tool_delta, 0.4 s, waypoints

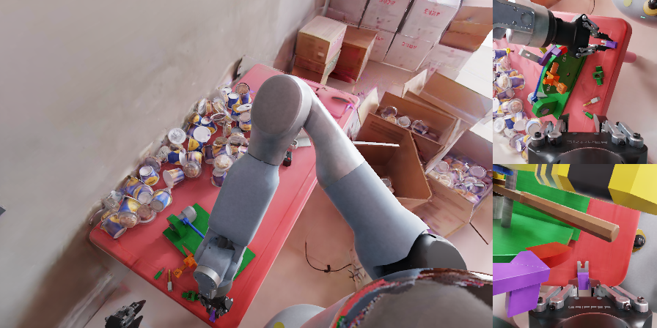R -92 894 134, -11 97 -23, 90 -1 -44, 16. L -239 707 115, 16 77 62, -19 64 -75, 37. Camera 906, 0 80 60, 100 0 0

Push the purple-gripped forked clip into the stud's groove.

R499500496500500500484 L501499500500500500501
